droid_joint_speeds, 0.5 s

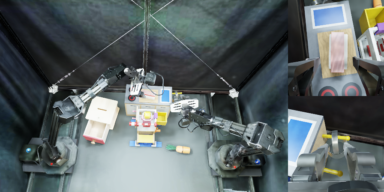R joints -32 -8 37 -59 39 -92, 308 -195 177, 73 15 -67, 21 -98 0, 29. L joints 41 29 -38 -23 78 52, 307 -5 239, -9 -50 -86, -98 19 0, 59. Camera -214 14 1245, 44 -1 -90, 2 -100 2

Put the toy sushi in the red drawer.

[0.00, 0.00, 0.00, 0.00, 0.00, 0.01, 0.54, -0.01, 0.02, 0.02, 0.00, -0.05, 0.01, 0.09]
